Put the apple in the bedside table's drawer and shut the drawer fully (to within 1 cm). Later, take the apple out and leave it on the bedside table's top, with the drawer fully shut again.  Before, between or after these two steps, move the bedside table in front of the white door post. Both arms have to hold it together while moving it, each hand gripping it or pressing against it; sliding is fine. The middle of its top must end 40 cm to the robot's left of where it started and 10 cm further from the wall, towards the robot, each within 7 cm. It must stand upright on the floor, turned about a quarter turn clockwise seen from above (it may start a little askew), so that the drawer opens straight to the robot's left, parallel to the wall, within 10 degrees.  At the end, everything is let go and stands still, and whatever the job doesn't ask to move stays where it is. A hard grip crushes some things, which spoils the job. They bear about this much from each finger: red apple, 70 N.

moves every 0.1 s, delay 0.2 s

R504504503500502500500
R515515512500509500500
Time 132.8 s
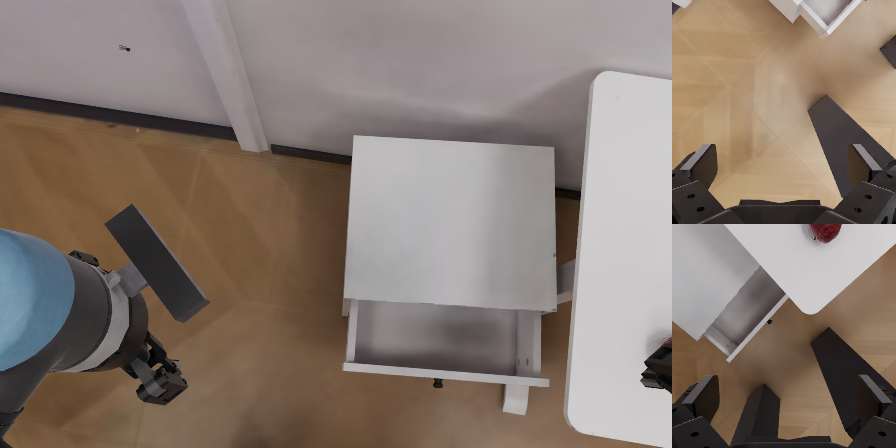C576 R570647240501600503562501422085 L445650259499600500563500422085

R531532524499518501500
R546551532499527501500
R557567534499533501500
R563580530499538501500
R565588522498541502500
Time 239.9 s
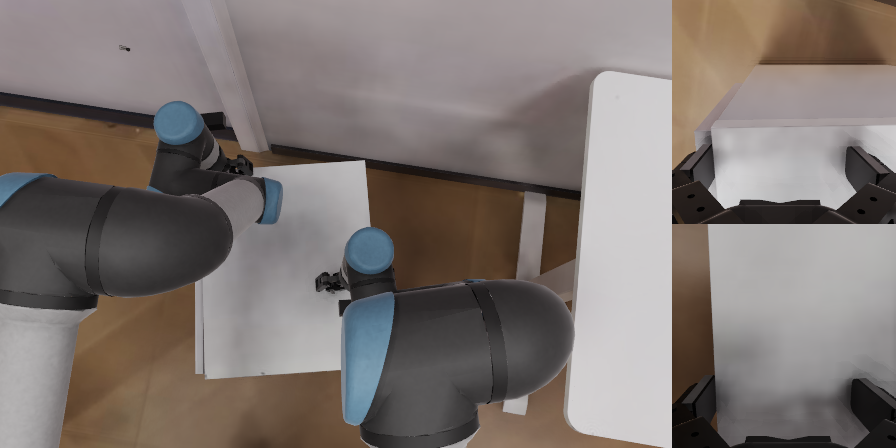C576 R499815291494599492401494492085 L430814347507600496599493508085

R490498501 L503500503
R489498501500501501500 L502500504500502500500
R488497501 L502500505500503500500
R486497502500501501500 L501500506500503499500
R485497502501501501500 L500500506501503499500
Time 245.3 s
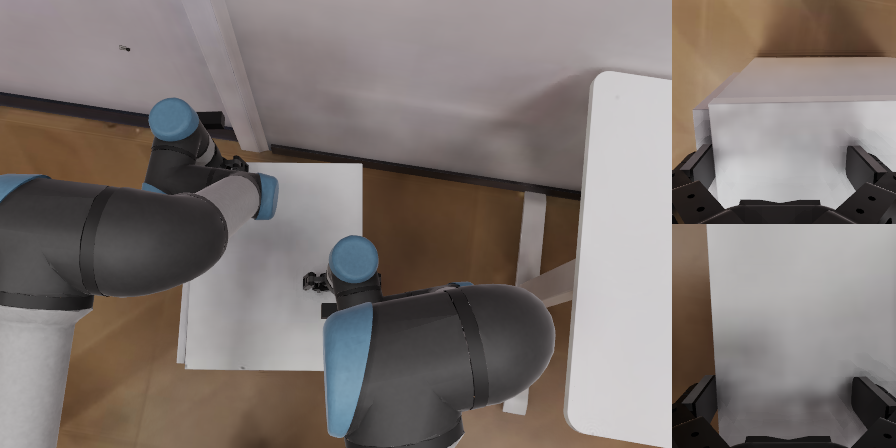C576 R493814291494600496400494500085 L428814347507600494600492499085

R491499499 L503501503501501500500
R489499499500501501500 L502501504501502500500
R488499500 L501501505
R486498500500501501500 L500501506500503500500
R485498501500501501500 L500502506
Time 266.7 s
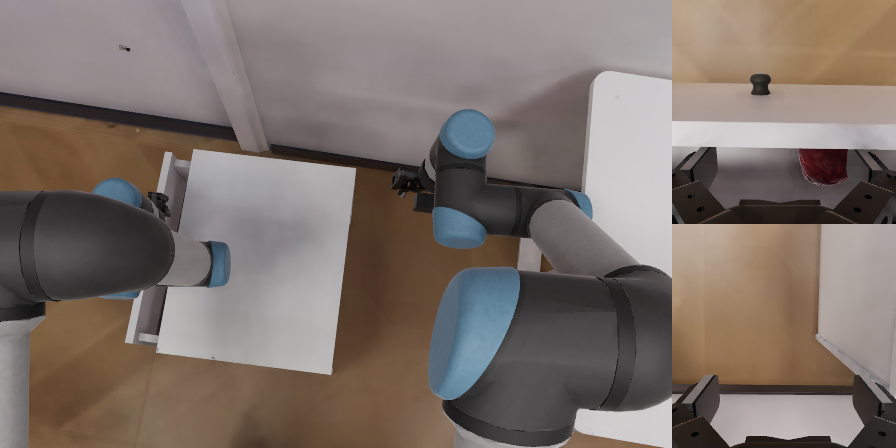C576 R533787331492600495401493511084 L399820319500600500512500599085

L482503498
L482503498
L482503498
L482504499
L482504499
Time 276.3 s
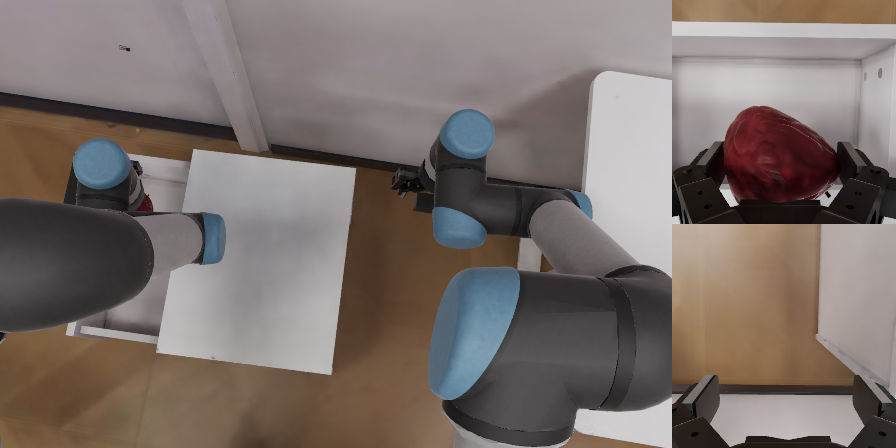C576 R533787331492600495401493511084 L393788325485599502512500599071

hold
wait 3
L516504499
L553514493
L596525481
L617532466
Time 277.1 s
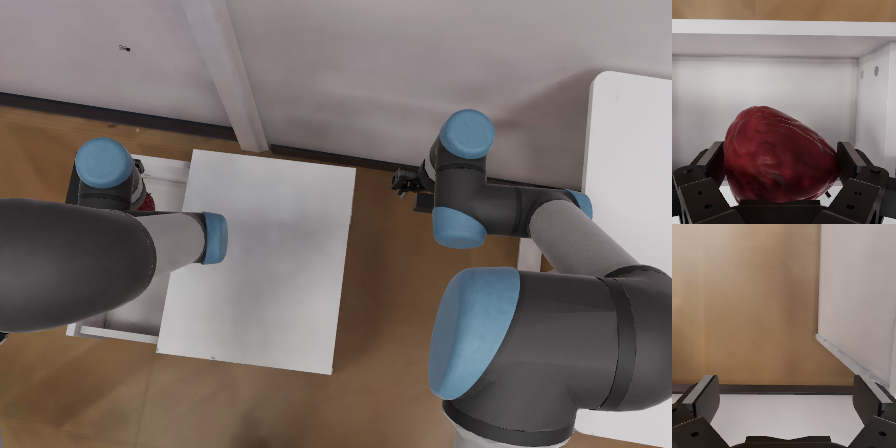C576 R533787331492600495401493511084 L400788325485599503512499599071

L608530459
L573522465
L533513480
L507506491
L498504495
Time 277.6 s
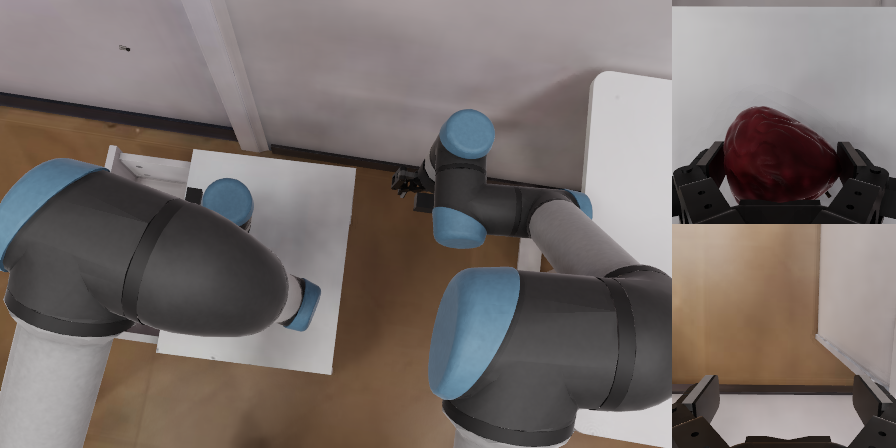C576 R533787331492600495401493511084 L440798313485599503512499599071

L499504495
L499504496
L499504496
L499503497
L499502498
L499501498
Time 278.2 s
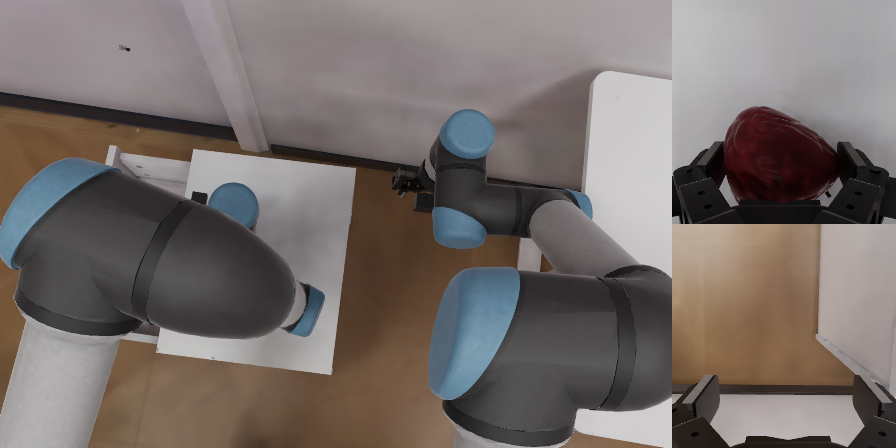C576 R533787331492600495401493511084 L440799312485599503512499599071

hold
hold
hold
L500506500
L500512500
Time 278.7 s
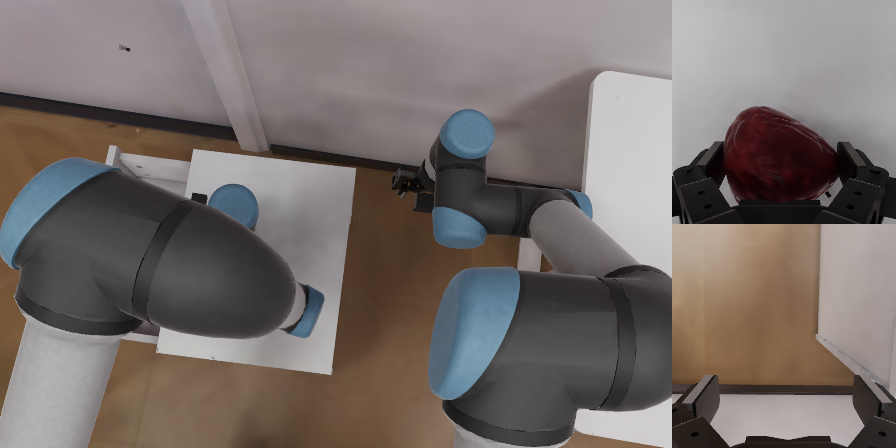C576 R533787331492600495401493511084 L440799311485599502512500599071

L500511501
L500508501
L500507502
L500507501
L500505502
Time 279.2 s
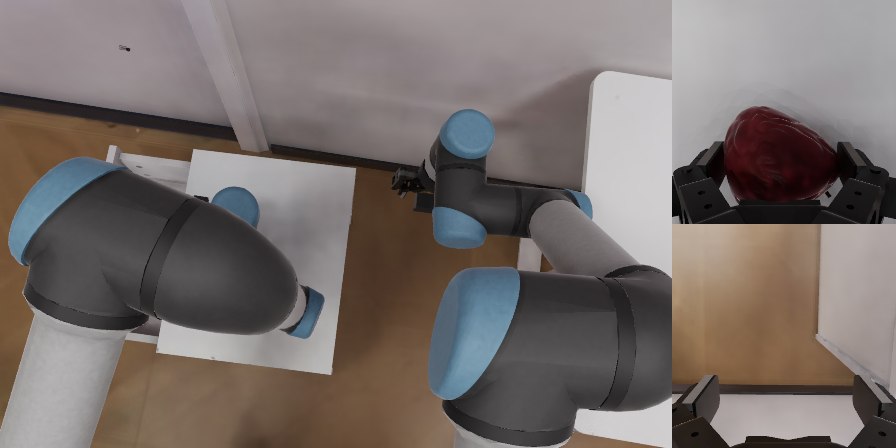C576 R533787331492600495401493511084 L440803311484599502512500599071

L501502502
L501501502
L501500502500500500514
L501500502500500500514
L501500501500500500514
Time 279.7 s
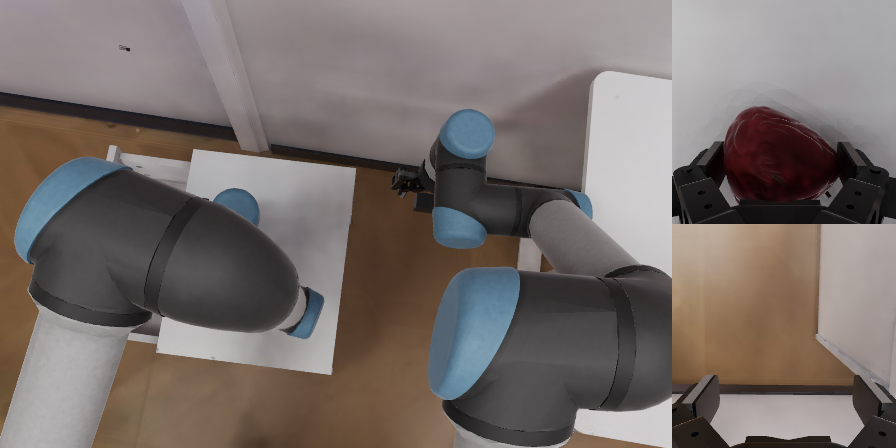C576 R533787331492600495401493511084 L440805311484599502512500599071

L500500501500500500507
hold
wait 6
L500488499
L500476500
L497461501500500498500
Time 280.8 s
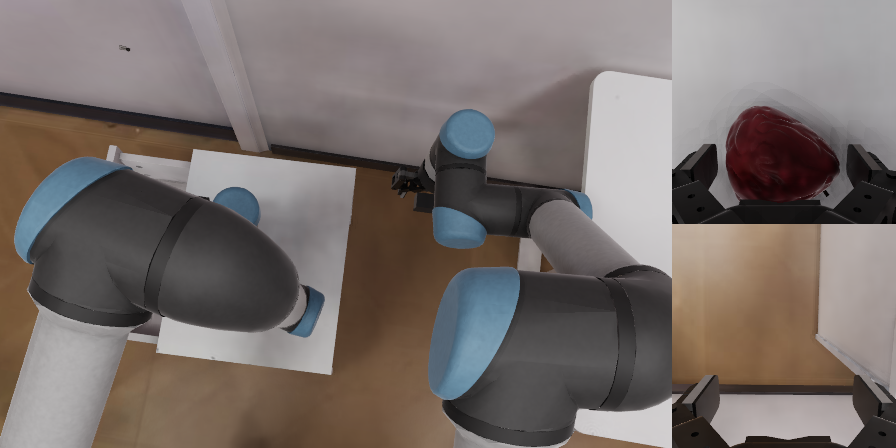C576 R533787331492600495401493511084 L440804311484599502512500599085

L494455502500500497500
L485453503500500493500
L478455504499500491500
L474460505499500489500
L476464504499500490500
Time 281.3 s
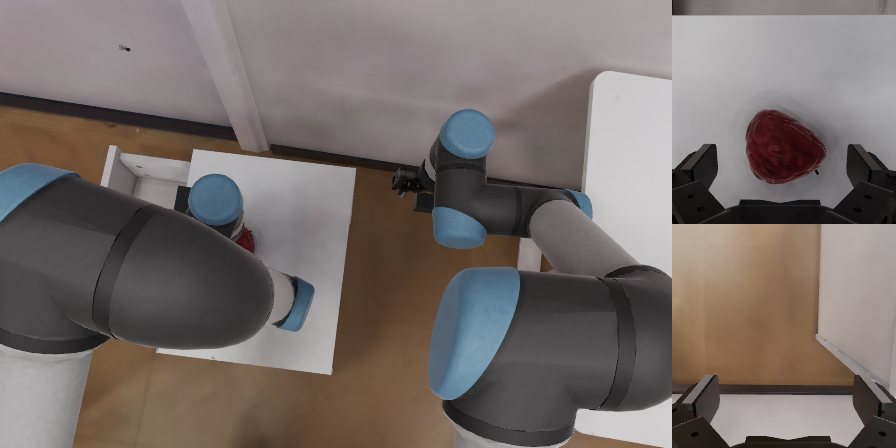C576 R533787331492600495401493511084 L436788312490599501512500599085

L486478503500500494500
L494489501
L500497501
L500497501
L500497501
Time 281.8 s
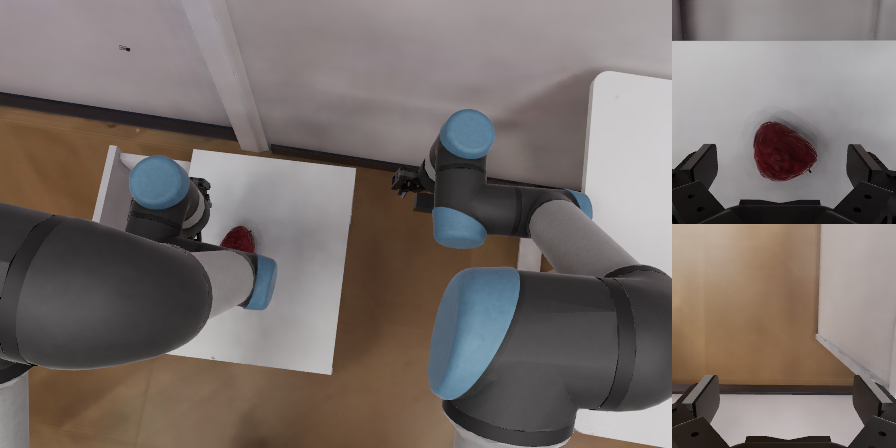C576 R533787331492600495401493511084 L429778313500600499512501599085

L500497501
L500497501
L500498501
hold
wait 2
L491505504
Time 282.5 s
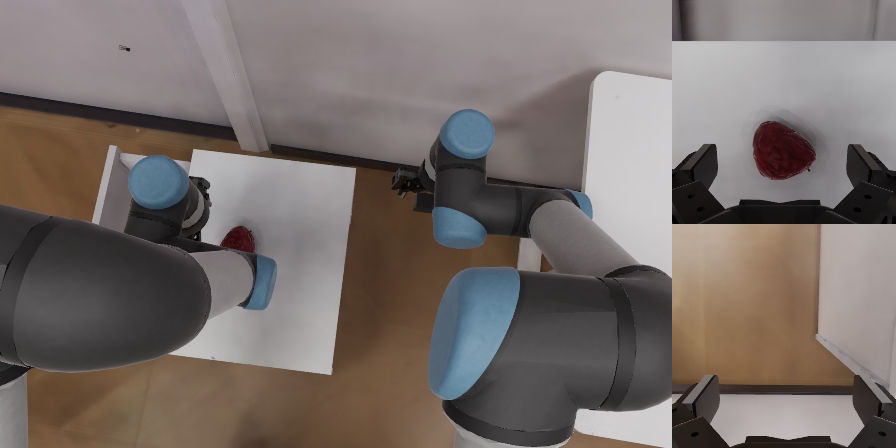C576 R533787331492600495401493511084 L429777313500600500512500599085

L467517515
L432536525
L398554528
L374566519
L364571505
L370568490
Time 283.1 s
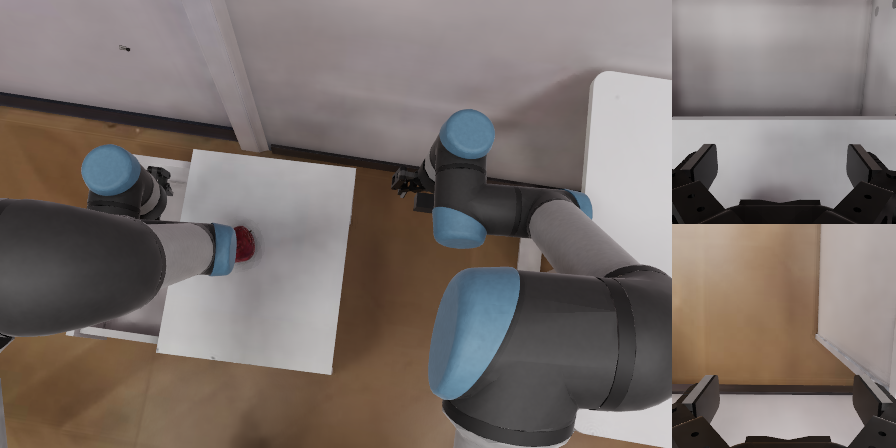C576 R533787331492600495401493511084 L397793323500600500512500599085

L393558481
L430540482
L469520489
L493508495
L500504497
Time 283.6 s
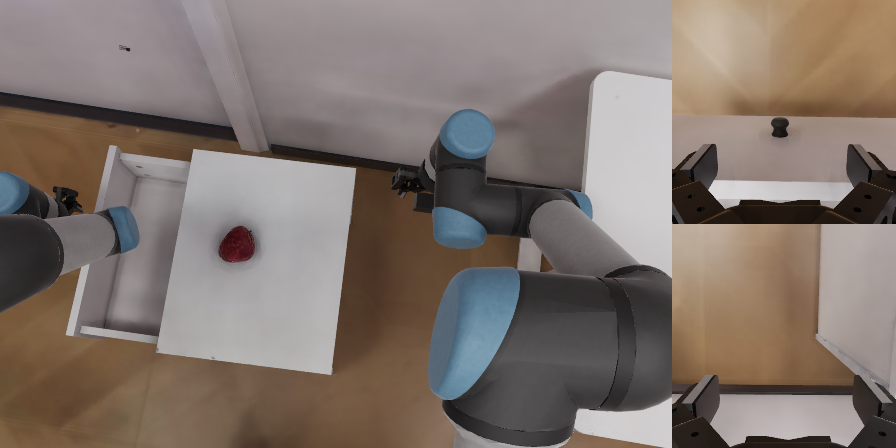C576 R533787331492600495401493511084 L354815319500600500512500599085

L500504498
L501504498
L501504498
L500502498
hold
hold
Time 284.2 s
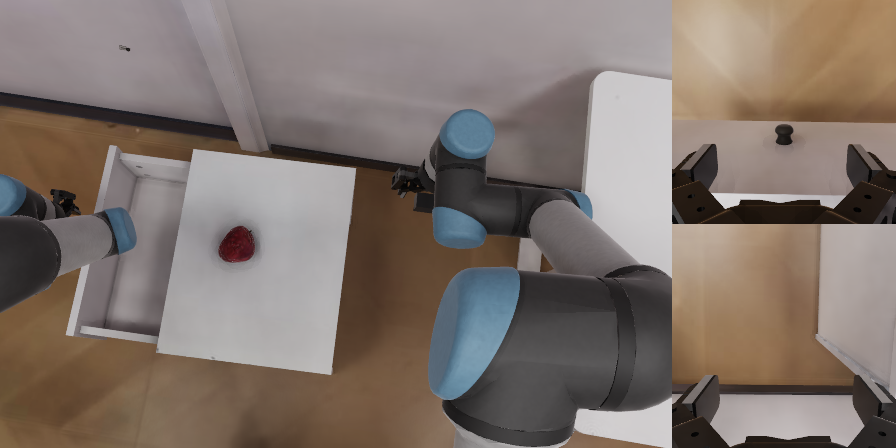C576 R533787331492600495401493511084 L354815318500600500512500599085

hold
L502506500
L503512500
L504516500
L504516500
L508512500
L511509500
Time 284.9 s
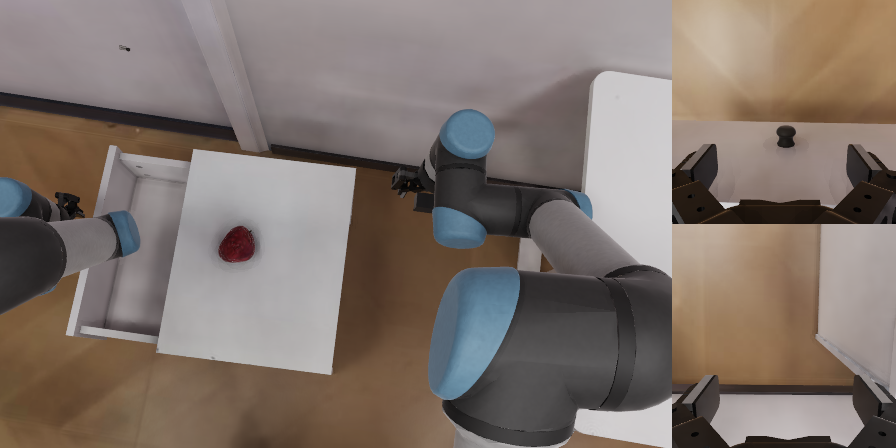C576 R533787331492600495401493511084 L355820318500600499512500599085

L514504500
L516502499
L518500498
L518499499
L518498499
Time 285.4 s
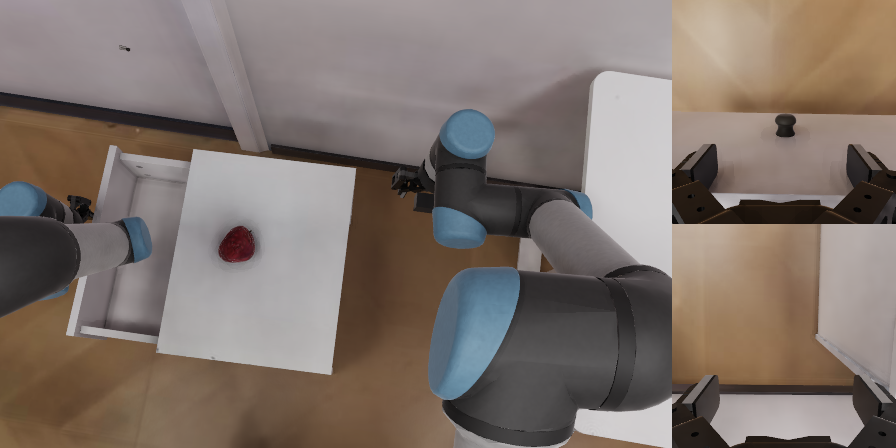C576 R533787331492600495401493511084 L361823317500600499512501599085

L514497501
L514497501
L515497501
L518496501
L518496501
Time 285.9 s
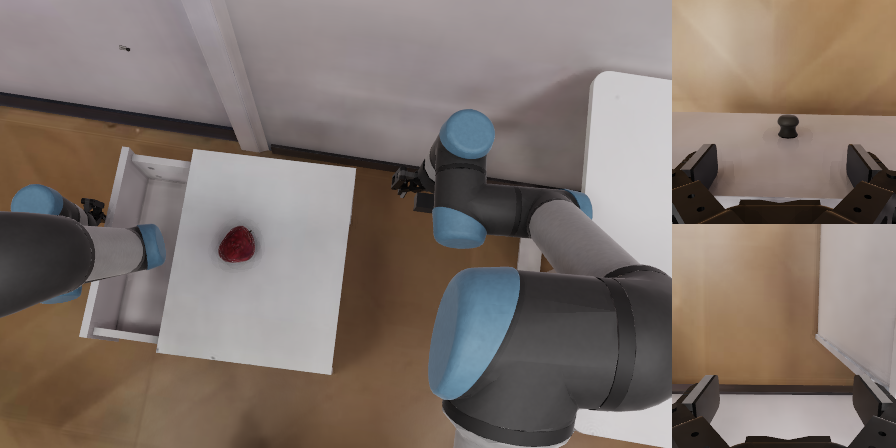C576 R533787331492600495401493511084 L367824316500600499512501599085

L518496502
L514496502
L514496502
L515495502
L518496502
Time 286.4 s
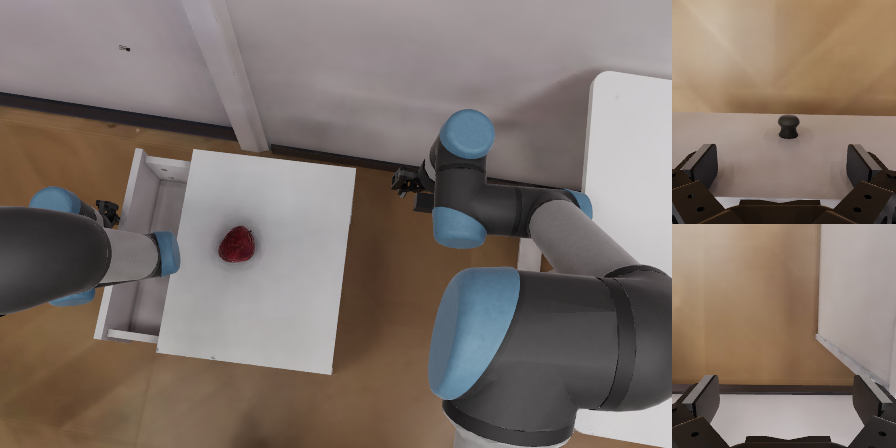C576 R533787331492600495401493511084 L374824315500600499512501599085

L518496502
L518496502
L515495502
L514495502
L515496502
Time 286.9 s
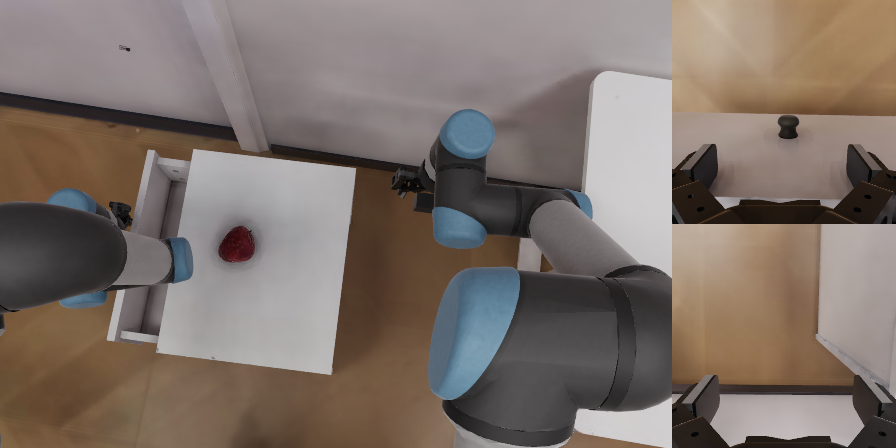C576 R533787331492600495401493511084 L381824314500600499512501599085

L518496501
L519496501
L519496501
L515496502
L514496502
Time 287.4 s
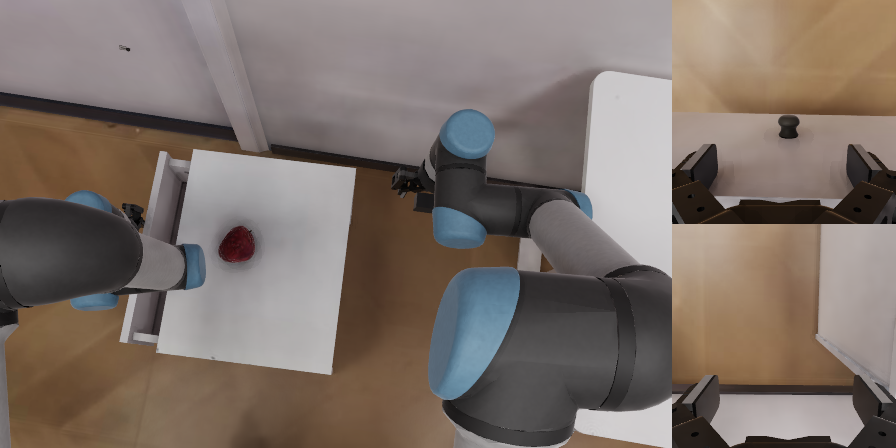C576 R533787331492600495401493511084 L388824313500600499512501599085

L515496502
L518496502
L519495502
L519495502
L515495502
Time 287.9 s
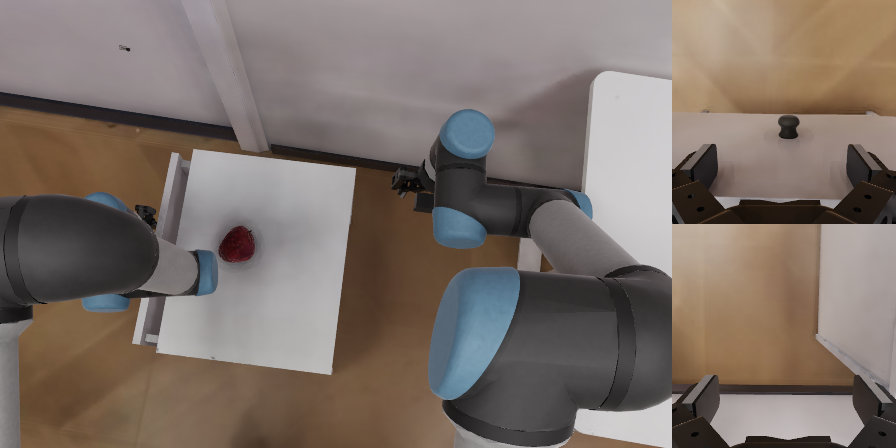C576 R533787331492600495401493511084 L394824312500600499512501599085

L513496502
L512496502
L511496503
L509496503
L507496503
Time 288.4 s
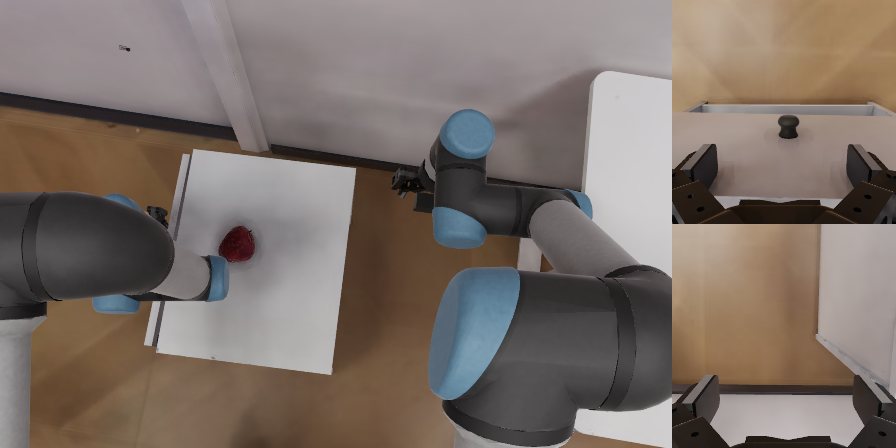C576 R533787331492600495401493511084 L399824312500600499512501599085

L507496503
L506496503
L505496503
L504496503
L503496503
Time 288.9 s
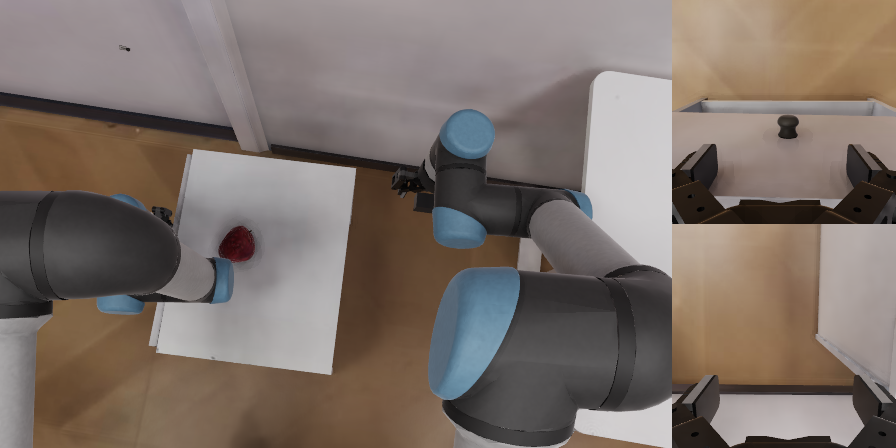C576 R533787331492600495401493511084 L401824312500600499512501599085

L501493503
L499491503
L498475503
L497461503
L500445502
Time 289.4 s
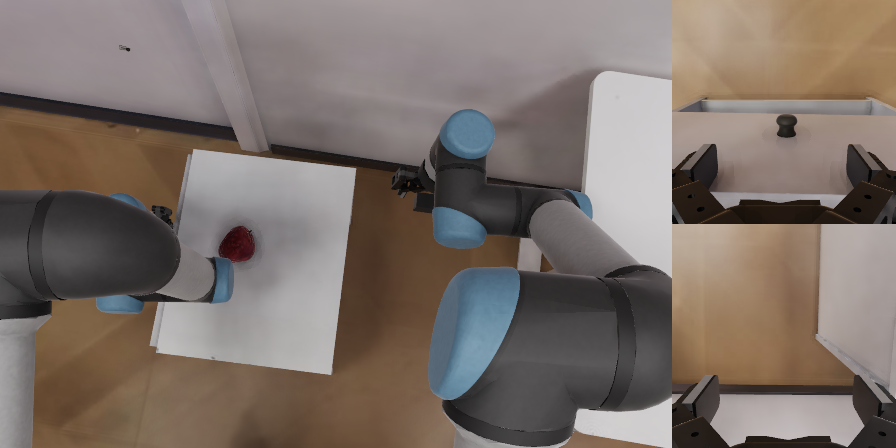C576 R533787331492600495401493511084 L401821312500600499512501599085

L503440501
L511437500
L518439500
L523440499
L523440499
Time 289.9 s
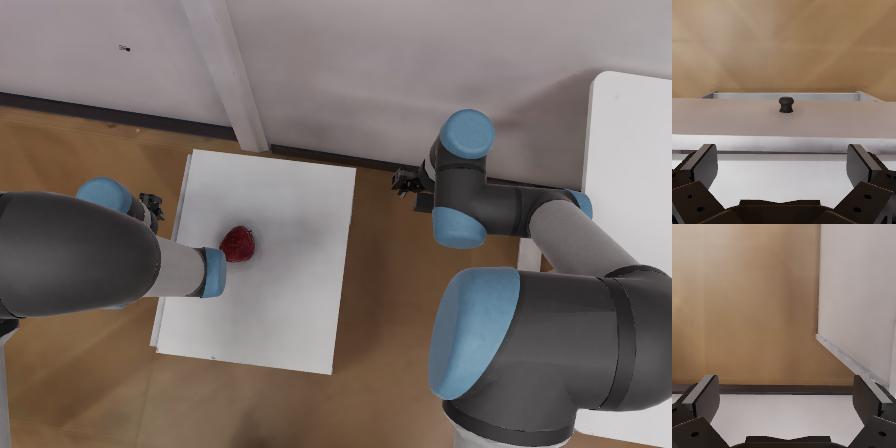C576 R533787331492600495401493511084 L404795312500600499512501599085

L522443499
L520446499
L513467499
L506485500
hold
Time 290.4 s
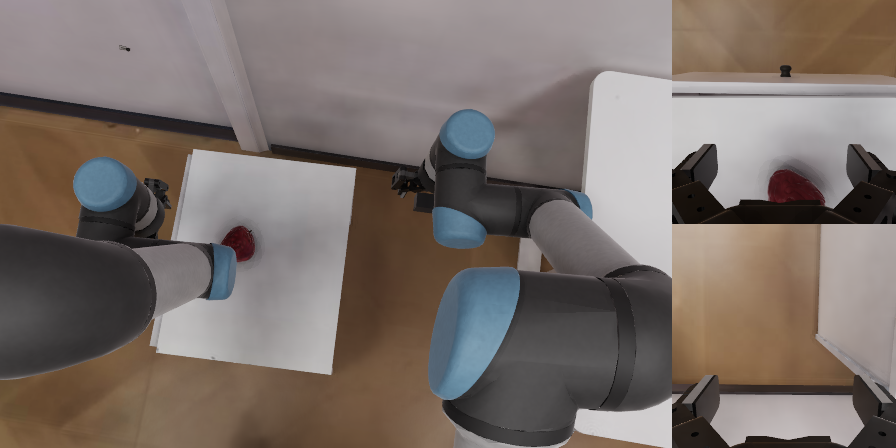C576 R533787331492600495401493511084 L412773311500600500512500599085

hold
hold
hold
hold
hold
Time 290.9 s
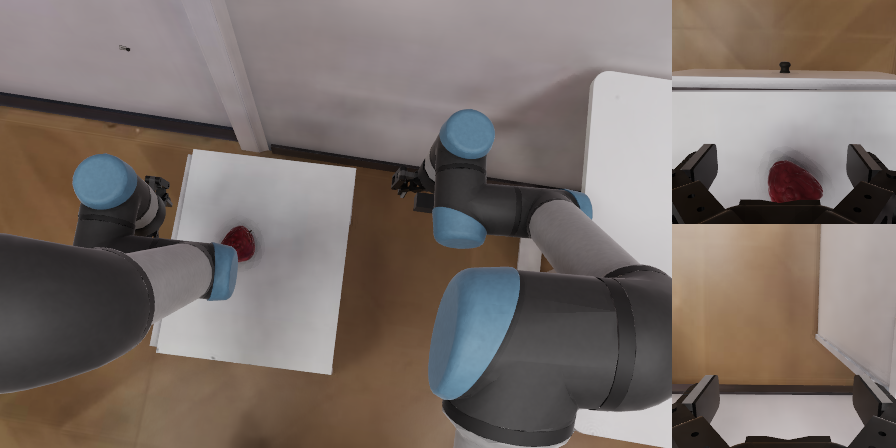C576 R533787331492600495401493511084 L413771311500600500512500599085

hold
hold
hold
hold
hold
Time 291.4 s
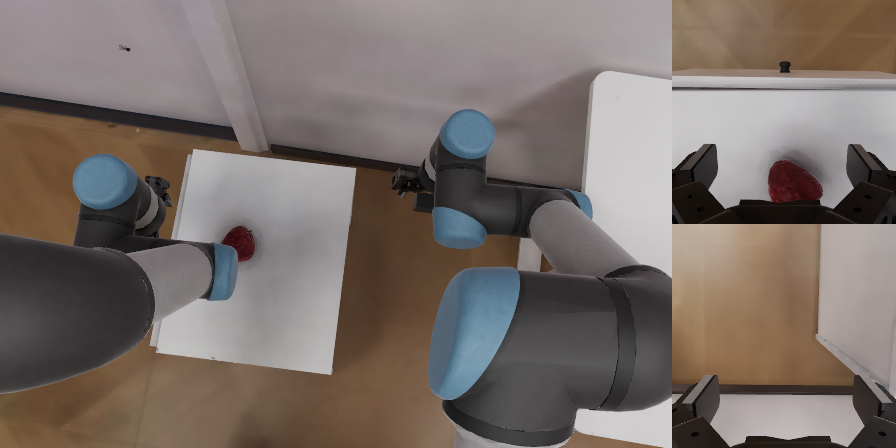C576 R533787331492600495401493511084 L413771311500600500512500599085

hold
hold
hold
hold
hold
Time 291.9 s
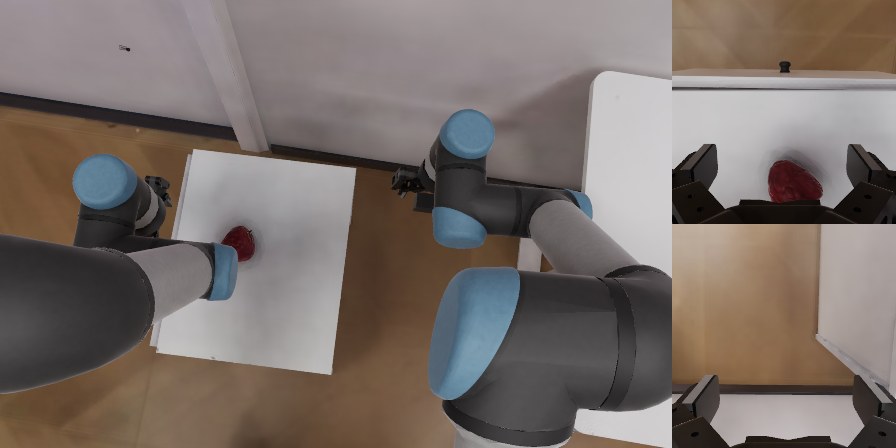C576 R533787331492600495401493511084 L413771311500600500512500599085

done
